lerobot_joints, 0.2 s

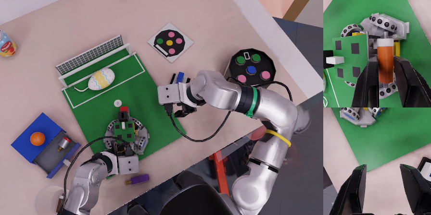R joints -97 -76 69 -11 59 66 52, 292 -132 146, 17 38 -91, 90 -43 -1, 41. L joints -49 63 -47 -20 -2 10 -52, 283 50 65, 24 -60 -77, -76 37 -53, 18. Camera 93 36 915, 27 -17 -95, -52 -85 0
{"right_j1.pos": -97.0, "right_j2.pos": -75.5, "right_j3.pos": 68.5, "right_j4.pos": -10.5, "right_j5.pos": 59.2, "right_j6.pos": 66.5, "right_j7.pos": 52.1, "right_grip.pos": 49, "left_j1.pos": -49.1, "left_j2.pos": 62.7, "left_j3.pos": -46.7, "left_j4.pos": -20.1, "left_j5.pos": -2.3, "left_j6.pos": 9.7, "left_j7.pos": -51.7, "left_grip.pos": 21}

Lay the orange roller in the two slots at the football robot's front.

{"right_j1.pos": -97.0, "right_j2.pos": -75.5, "right_j3.pos": 68.5, "right_j4.pos": -10.5, "right_j5.pos": 59.2, "right_j6.pos": 66.5, "right_j7.pos": 52.1, "right_grip.pos": 49, "left_j1.pos": -48.1, "left_j2.pos": 62.1, "left_j3.pos": -47.5, "left_j4.pos": -19.0, "left_j5.pos": -1.1, "left_j6.pos": 8.5, "left_j7.pos": -50.7, "left_grip.pos": 0}
